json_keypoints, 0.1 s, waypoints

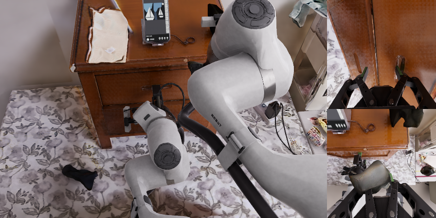R 428 -130 516, 40 3 -91, 8 -100 0, 53. L 534 24 296, 89 8 -46, 45 4 89, 90. Camera -118 15 1123, 60 -1 -80, -2 -100 0
{"right": {"points": [379.7, -133.4, 626.0, 425.3, -94.0, 516.0, 430.8, -166.5, 516.3]}, "left": {"points": [427.9, 14.1, 351.1, 559.3, 25.8, 345.4, 509.3, 21.5, 247.4]}}

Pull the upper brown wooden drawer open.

{"right": {"points": [380.1, -133.8, 626.3, 426.7, -113.8, 516.3, 429.3, -146.5, 516.3]}, "left": {"points": [370.4, 7.6, 326.3, 501.7, 17.8, 314.9, 447.0, 13.5, 218.7]}}
